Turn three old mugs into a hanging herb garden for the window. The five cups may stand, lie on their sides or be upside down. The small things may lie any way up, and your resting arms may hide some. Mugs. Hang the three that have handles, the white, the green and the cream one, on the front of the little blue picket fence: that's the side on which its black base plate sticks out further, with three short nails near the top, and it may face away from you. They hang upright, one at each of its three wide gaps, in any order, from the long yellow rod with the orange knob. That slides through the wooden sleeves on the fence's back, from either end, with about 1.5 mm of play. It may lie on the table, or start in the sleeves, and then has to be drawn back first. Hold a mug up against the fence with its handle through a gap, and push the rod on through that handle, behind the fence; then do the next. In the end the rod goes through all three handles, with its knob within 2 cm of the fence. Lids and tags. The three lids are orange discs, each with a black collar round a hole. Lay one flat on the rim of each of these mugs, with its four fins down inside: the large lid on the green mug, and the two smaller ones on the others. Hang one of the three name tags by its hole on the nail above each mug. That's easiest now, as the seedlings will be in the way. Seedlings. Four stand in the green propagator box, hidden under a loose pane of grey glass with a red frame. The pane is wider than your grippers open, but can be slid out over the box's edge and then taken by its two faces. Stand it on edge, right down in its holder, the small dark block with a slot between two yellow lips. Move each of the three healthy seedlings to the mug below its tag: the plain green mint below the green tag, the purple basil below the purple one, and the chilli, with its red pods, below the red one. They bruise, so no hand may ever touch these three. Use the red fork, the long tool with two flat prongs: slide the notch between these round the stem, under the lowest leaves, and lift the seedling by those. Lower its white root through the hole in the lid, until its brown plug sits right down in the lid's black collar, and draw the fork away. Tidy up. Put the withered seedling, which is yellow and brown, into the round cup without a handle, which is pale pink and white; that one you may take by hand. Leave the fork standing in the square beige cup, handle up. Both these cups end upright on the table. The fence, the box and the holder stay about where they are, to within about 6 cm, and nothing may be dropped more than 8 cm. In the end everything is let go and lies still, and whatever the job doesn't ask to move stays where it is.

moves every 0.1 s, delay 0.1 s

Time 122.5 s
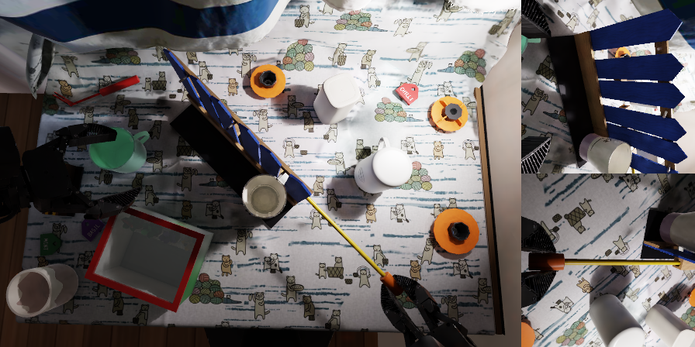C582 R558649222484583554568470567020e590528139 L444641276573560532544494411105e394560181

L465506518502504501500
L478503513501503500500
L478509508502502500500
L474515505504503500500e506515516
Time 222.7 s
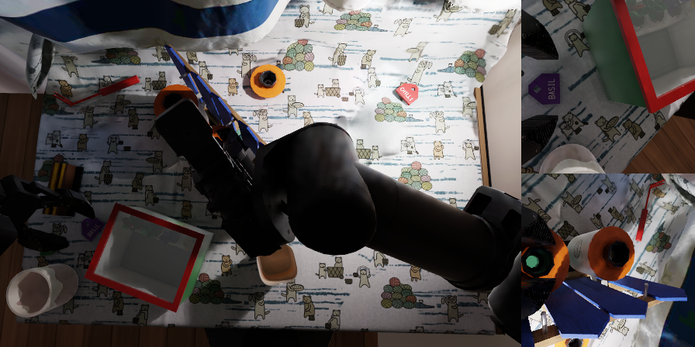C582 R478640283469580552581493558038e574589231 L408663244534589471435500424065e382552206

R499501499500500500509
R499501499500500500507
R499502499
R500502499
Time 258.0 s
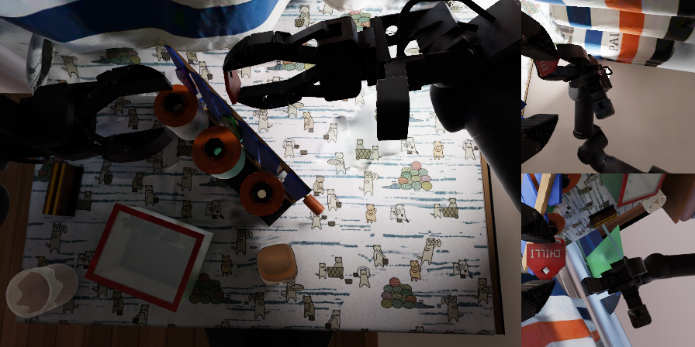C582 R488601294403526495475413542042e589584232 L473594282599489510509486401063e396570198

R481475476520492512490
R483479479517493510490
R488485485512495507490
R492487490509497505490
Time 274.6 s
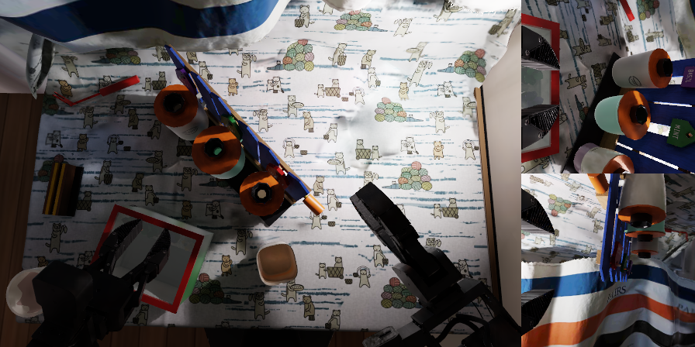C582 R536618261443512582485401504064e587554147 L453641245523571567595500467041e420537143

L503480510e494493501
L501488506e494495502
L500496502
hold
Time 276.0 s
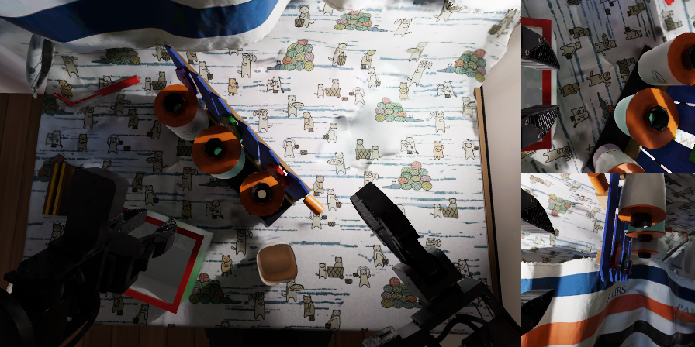C582 R536618261443512582485401504064e587554147 L456639250513594533594499467041e421568162

L495501512485500506500e444519588
L494503511484499506500e443511586
L489504510483498507500e446504583
L483511505485498507500e458499562
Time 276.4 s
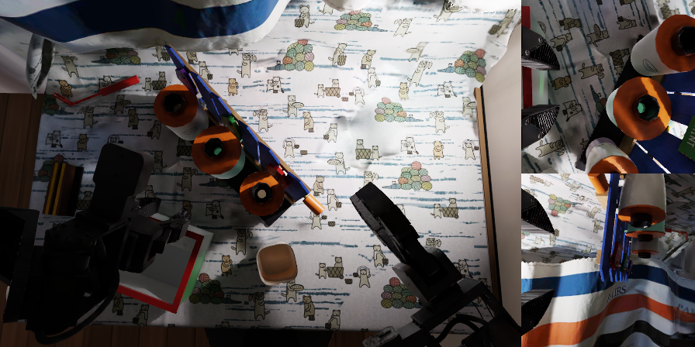C582 R536618261443512582485401504064e587554147 L460641253512596527594498465041e413575178

L480518501489498506500e471495539
L487514501496499504500
L499504498
hold
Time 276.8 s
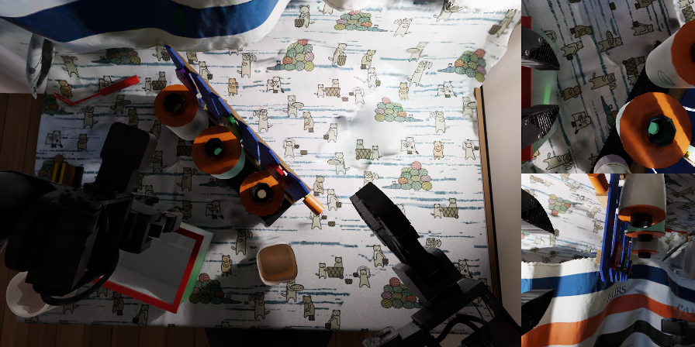C582 R536618261443512582485401504064e587554147 L455645254506599516595500467041e403574191

hold
L499500496
L497500491
L496500488e483483494
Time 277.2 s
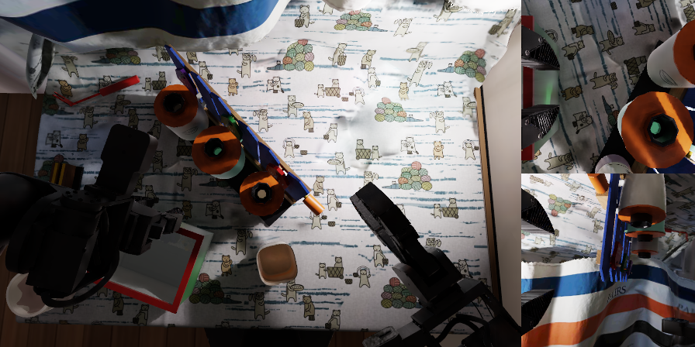C582 R536618261443512582485401504064e587554147 L455645253506599516595500467041e403574190

L496500488e478479497
L496500487
L498500487
L498500491
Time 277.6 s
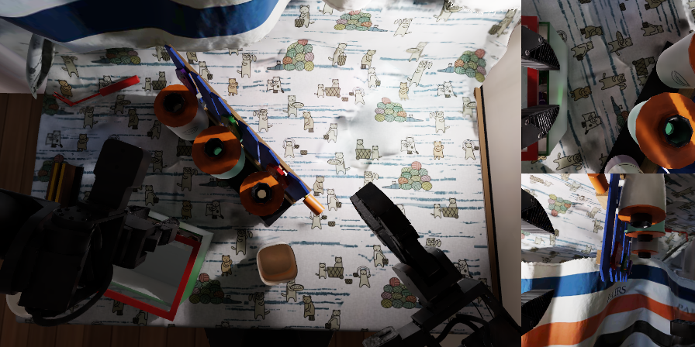C582 R536618261443512582485401504064e587554147 L453645248506599516595500467041e397567188

L498500492e490488498
L498499492e489487499
L498500491
L499500493
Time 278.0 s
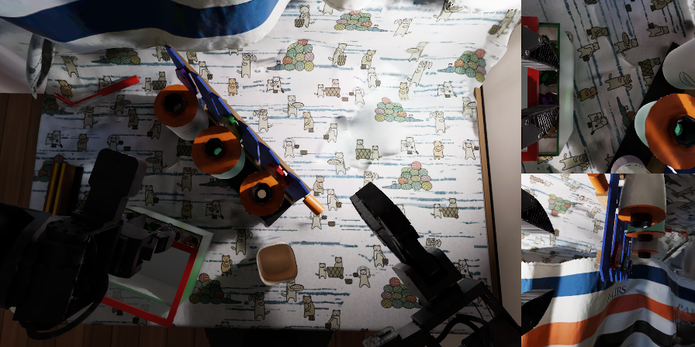C582 R536618261443512582485401504064e587554147 L452645246505599516595500468041e395564187

L500500497
hold
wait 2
L500486502
L500473504500500499500
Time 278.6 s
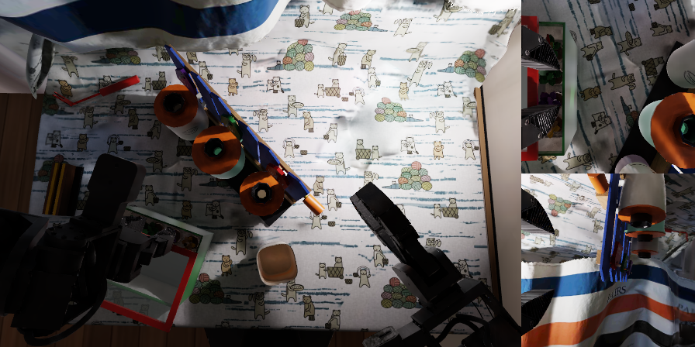C582 R536618261443512582485401504064e587554147 L453643244506599515595499468041e393561185

L486477499499496496500
L474486490498493493500
L465490482496491494500
L476494488498494497500
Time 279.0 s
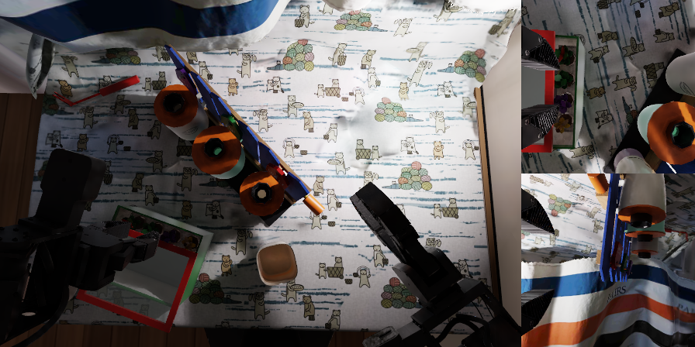C582 R536618261443512582485401504064e587554147 L446636241514598512596489475041e391553179

L476497489497494496500
L473497484494491491500e502474477
L469499487495491494500e499474483
L469501485494490494493
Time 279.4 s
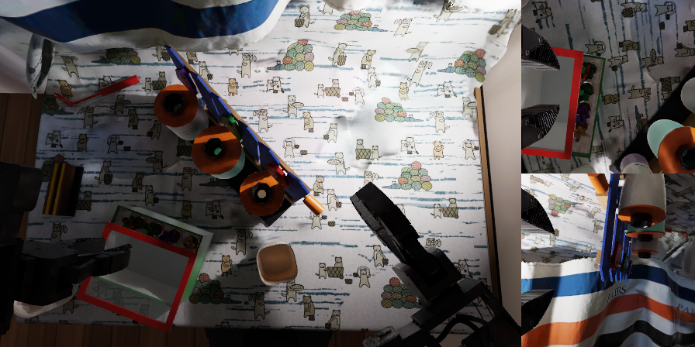C582 R536618261443512582485401504064e587554147 L438635236522597509596479484041e392545170

L470501481493488489493
L476502488495492494495
L478502489495492494500e497482496
L479501484494490488500e495478497
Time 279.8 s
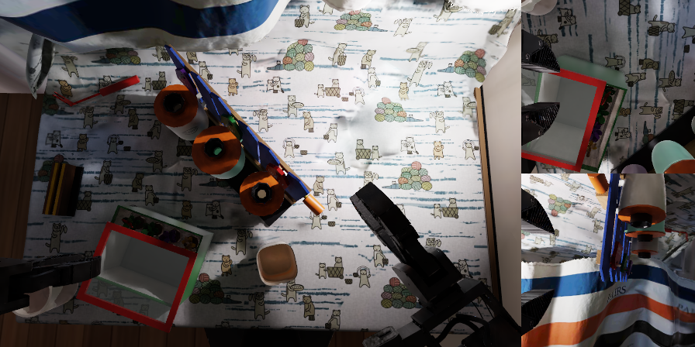C582 R536618261443512582485401504064e587554147 L430635230536593505593464499035e393538164

L470503480494487488500
L475503482494487488500
L477504483495487487500
L478505484497487487500
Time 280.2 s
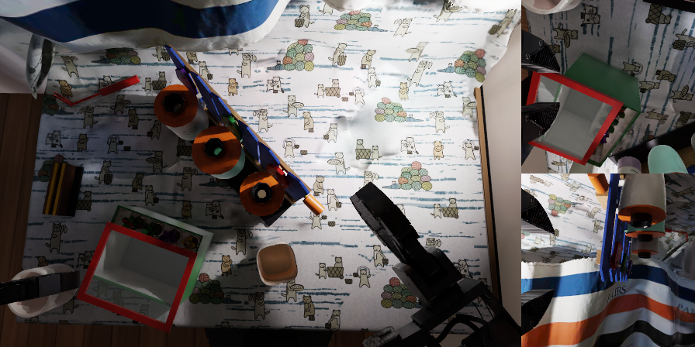C582 R536618261443512582485401504064e587554147 L421636223553584505583447518035e393533163

L481506483499487486500
L486507482500487486500e498494501
L492507482501488486500
L496507483502489485500
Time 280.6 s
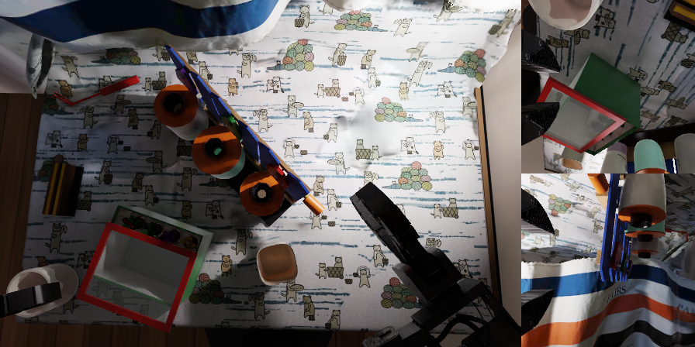C582 R536618261443512582485401504064e587554147 L415637218568571517565430531035e393531162

L500507484504490485500
L503507486506490485500
L505506486507489486500
L506507486507489486500
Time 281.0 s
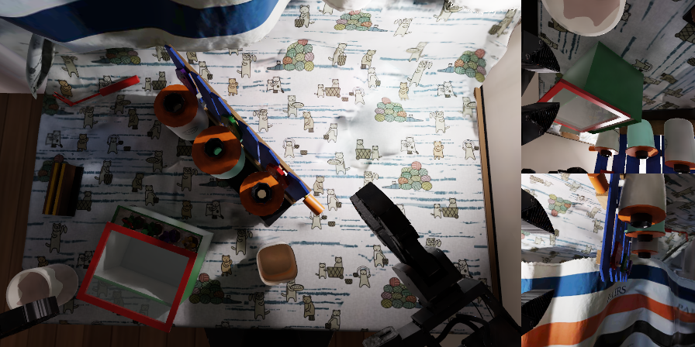C582 R536618261443512582485401504064e587554147 L416639212579552534543415531035e394535162

L509507485508489487500
L512508486510488488500
L519509485511488489500
L524510487512489491500
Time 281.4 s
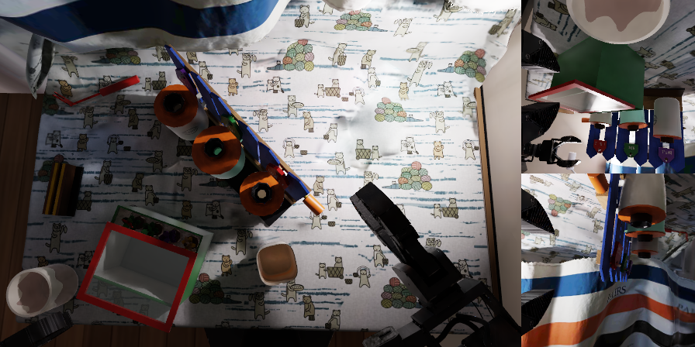C582 R536618261443512582485401504064e587554147 L421641207579531553522405523035e401544159

L517507492507493495500
L515506495506494495500
L515504498508494495500
L518506495507494494500
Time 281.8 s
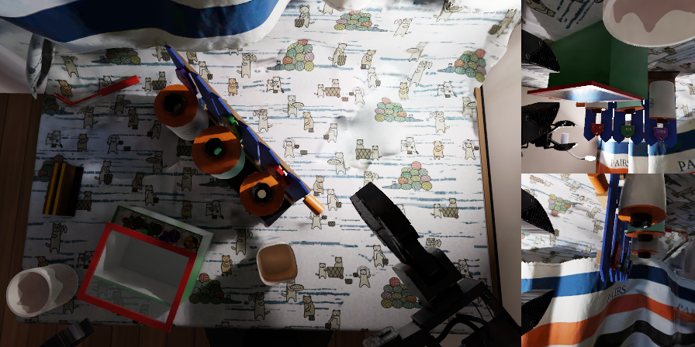C582 R536618261443512582485401504064e587554147 L429643204576518563512402514035e409552156

L512503497505496496500
L510503499504497497500
L509502499505497496500
L508503499505496496500
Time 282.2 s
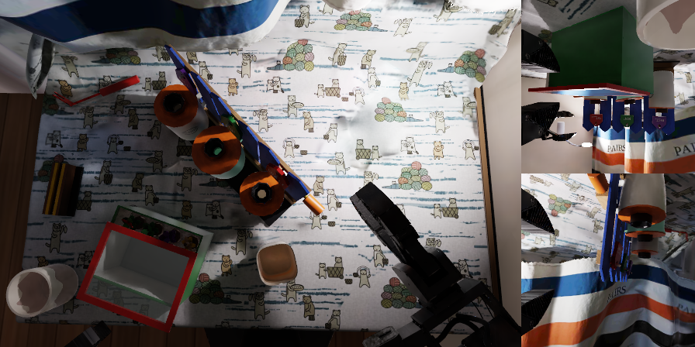C582 R536618261443512582485401504064e587554147 L433644203573508568506400506035e414557157

L507503499504497497500
L507502499504497497500
L507502499504497497500
L507502499503498498500
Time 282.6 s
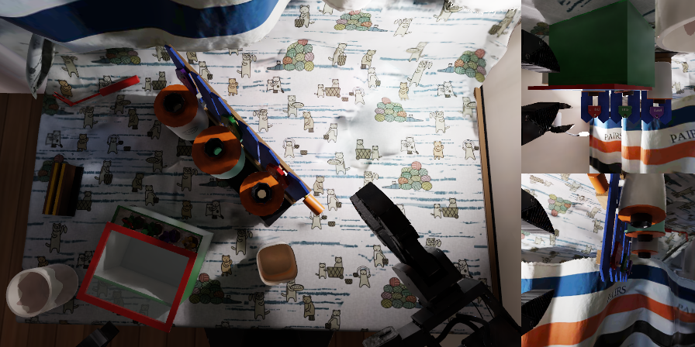C582 R536618261443512582485401504064e587554147 L436644202570501571501400501035e417562158

L503501500e498502503
Le496499502
hold
hold
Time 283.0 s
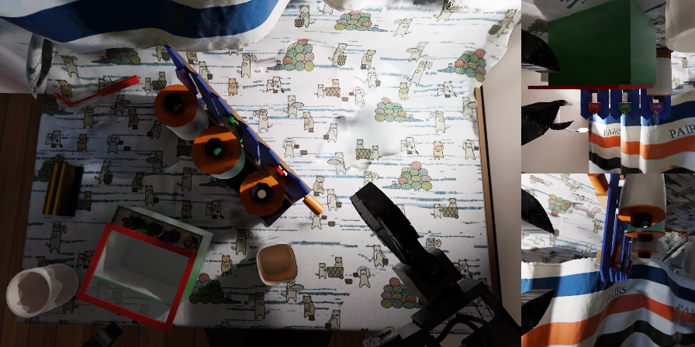C582 R536618261443512582485401504064e587554147 L437645202570499572500400499035e417563159

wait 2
L503500506
L507500513
L509498516
L507498514
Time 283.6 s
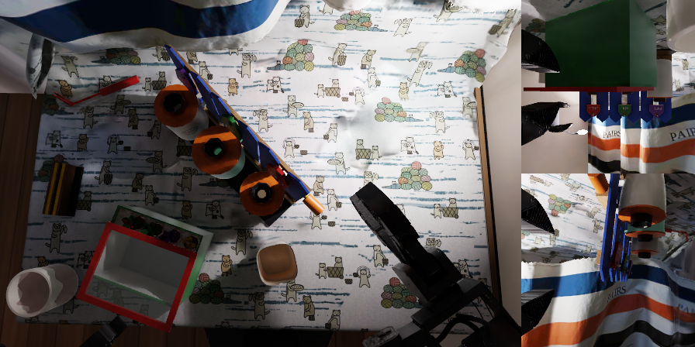C582 R536618261443512582485401504064e587554147 L439645206570500571501400500035e417562158

L506498511
L503499507
L503499505
L503499507
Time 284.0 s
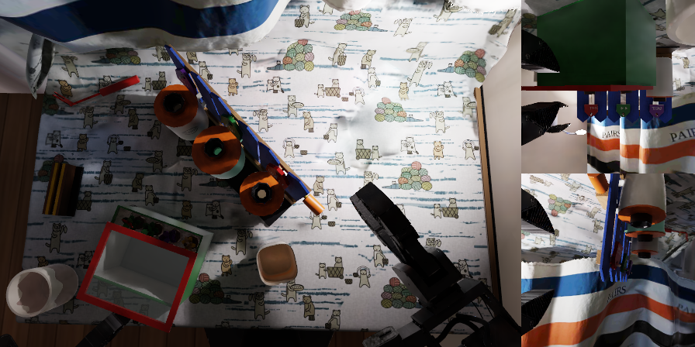C582 R536618261443512582485401504064e587554147 L441645209570500571501400500035e417562158

L504499508e495498501
L504499507e495498501
L505499505
L503499504
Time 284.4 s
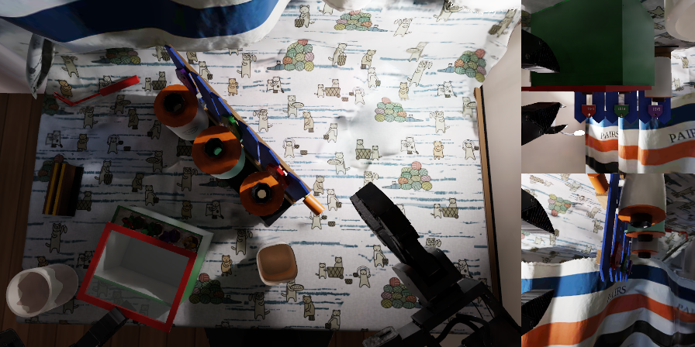C582 R536618261443512582485401504064e587554147 L442645211570500572501400499035e416562158

L501499503
L501499502
L501499501500499499465
L500499501500499499465
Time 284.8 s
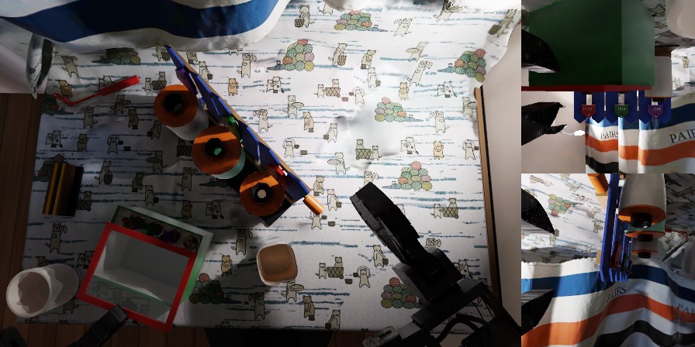C582 R536618261443512582485401504064e587554147 L442645212570500572500400499025e416562158

L500499500500500500475
L501500500500500500495
L501500500500500500494
L500500500500500500494
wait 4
L501496501
L501491501
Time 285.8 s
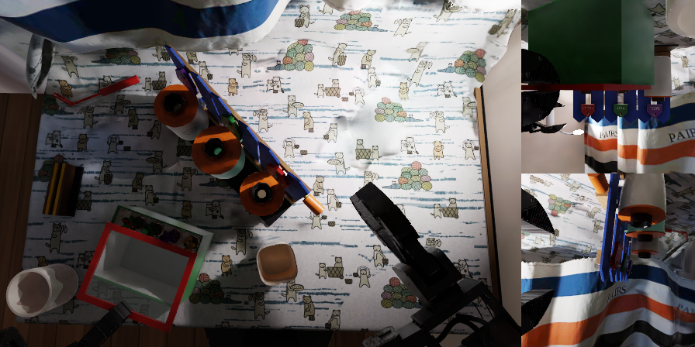C582 R536618261443512582485401504064e587554147 L442644212569500572500400500006e416560157

L501483501
L500478502501500501494
L489469509504498511494
L479461516507496520494
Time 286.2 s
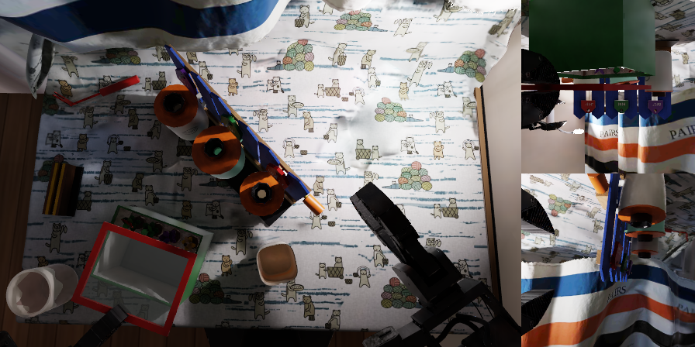C582 R536618261443512582485401504064e587554147 L442639213569503572504400500006e416554153

L467461522509494525494
L461468526509494526494
L455476530509494525494
L454482532509495525494
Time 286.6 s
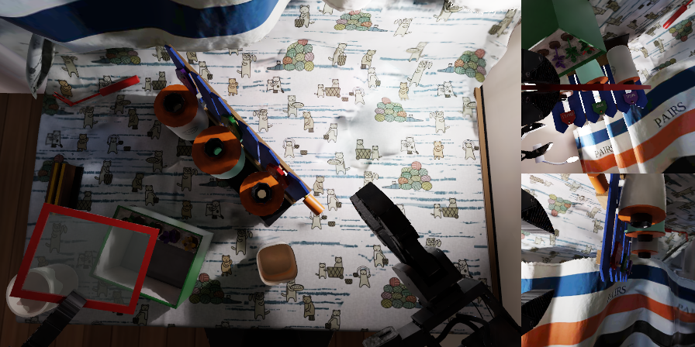C582 R536618261443512582485401504064e587554147 L428627222559518578539408492006e418539145

L453490533508495525494
L453494534508495524494
L454500534509495524494
L454505534509495525494
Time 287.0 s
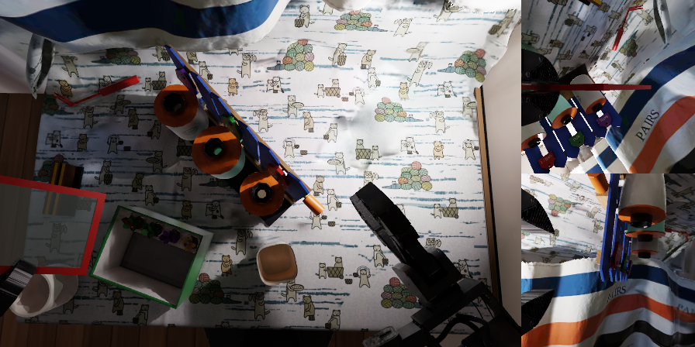C582 R536618261443512582485401504064e587554147 L407626236543530585573433487006e419541145

L454515532509494525494e499530513
L456520532509494526494e499537518
L470527525508495523494
L479528519508496519494
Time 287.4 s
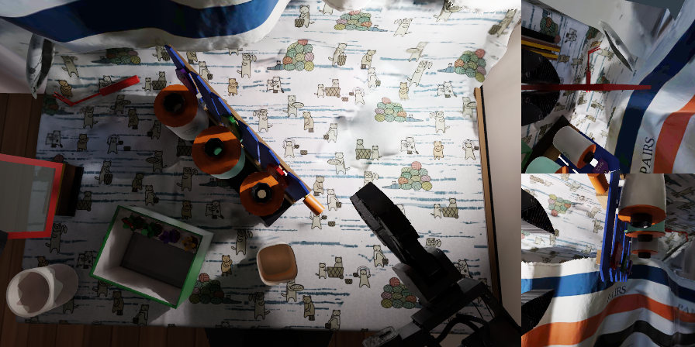C582 R536618261443512582485401504064e587554147 L391633246526533591592462487006e420551149

L487524512505497513494
L490515510504497509494
L495506506503498504494e496508508
L499501503e494500503
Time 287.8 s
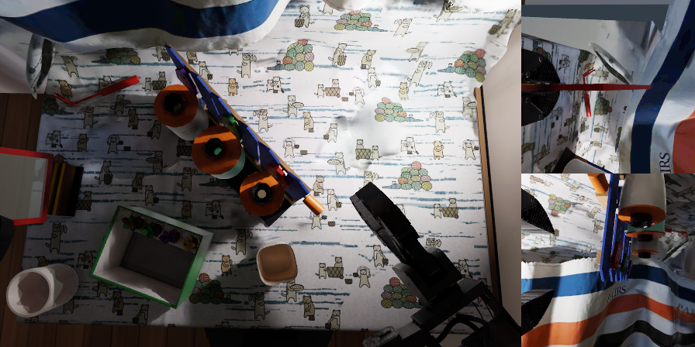C582 R536618261443512582485401504064e587554147 L386642250516531594597479490006e423563156

L500498502
L499498501
L499497502
L499497502
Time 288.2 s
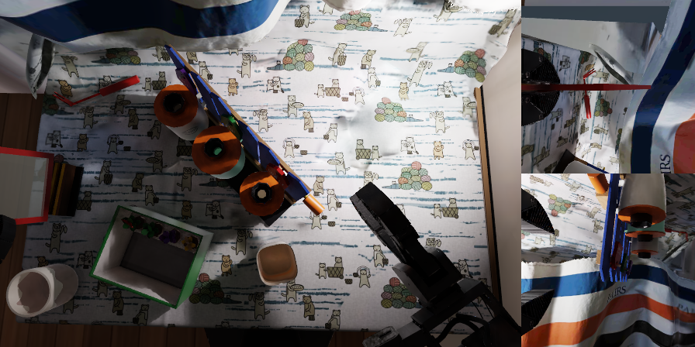C582 R536618261443512582485401504064e587554147 L386643250517531594597479490006e422563156

L499496503
L499496503
L499496503
L500497503
L500497503
L500497502
L500497502
L500497502
L500497502
L500497502
L499498501
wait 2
L498502500
L497504499
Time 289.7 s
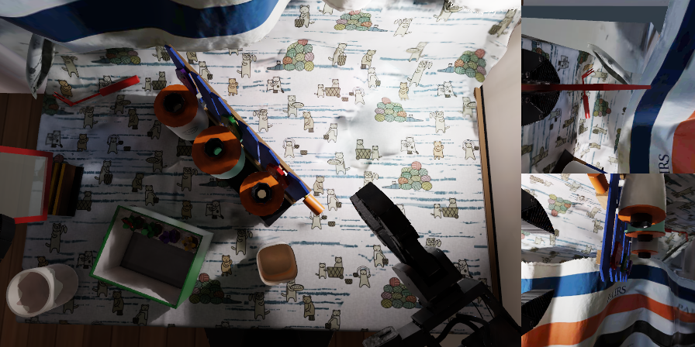C582 R536618261443512582485401504064e587554147 L386642250516531594597479490006e422563157

L497506499
L499503500
hold
L501502501
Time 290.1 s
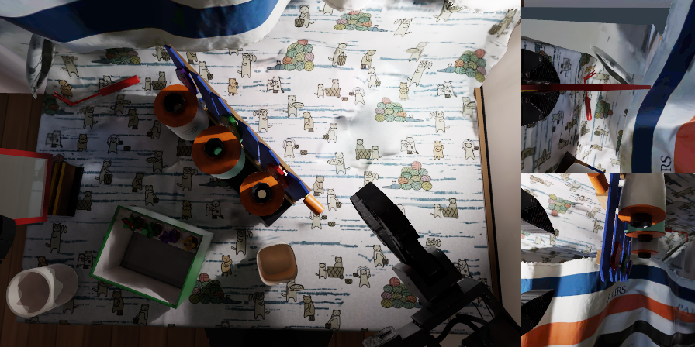C582 R536618261443512582485401504064e587554147 L385644250516531594597479490006e421564158

L501504501
L501505501e493501505
L501505500e492500505
L501506499
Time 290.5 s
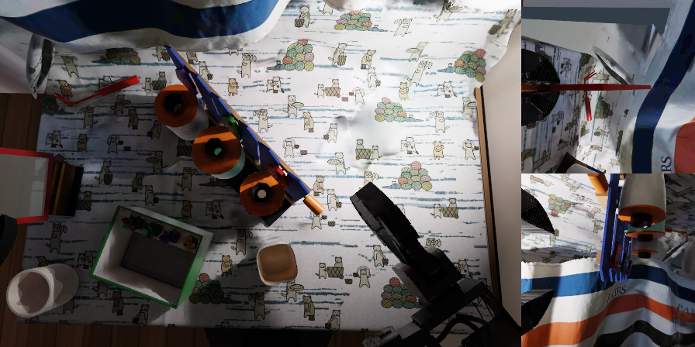C582 R536618261443512582485401504064e587554147 L385645250516530594597480490006e421565159

L501507499
L500505501
L501505501
L501505501
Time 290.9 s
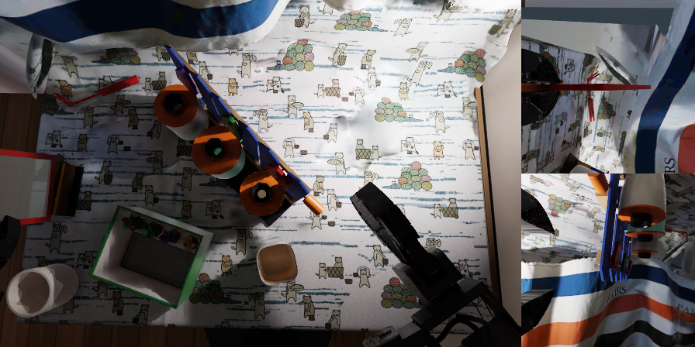C582 R536618261443512582485401504064e587554147 L385647250516531594597479490006e420566160

L501505501
L501503500
L501502500
hold
